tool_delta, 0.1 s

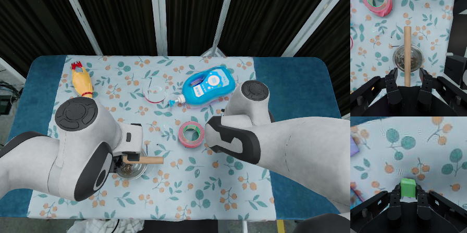R 205 800 268, 0 100 1, -23 1 -97, 28. L -163 653 137, 0 100 0, -2 0 -100, 51. Camera 844, 0 93 37, 100 0 0

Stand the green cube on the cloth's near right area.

R481598480498500502472 L500500500500500500499
